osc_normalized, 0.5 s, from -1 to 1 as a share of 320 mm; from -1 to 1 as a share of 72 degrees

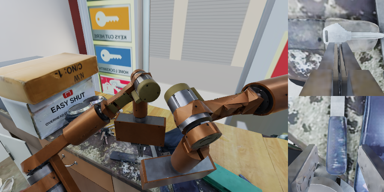R 636 -64 55, 34 6 -94, 18 -98 0, 32. L 735 10 51, 0 0 -100, -17 -99 0, 0. Base. Camera 397 1 460, 88 0 -47, 0 -100 0

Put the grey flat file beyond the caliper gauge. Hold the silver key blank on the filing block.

[0.006, 0.004, -0.030, 0.002, -0.001, 0.001, 0.23, 0.026, -0.003, -0.031, -0.004, -0.003, 0.011, 1.00, 0.000, 0.000, 0.000]
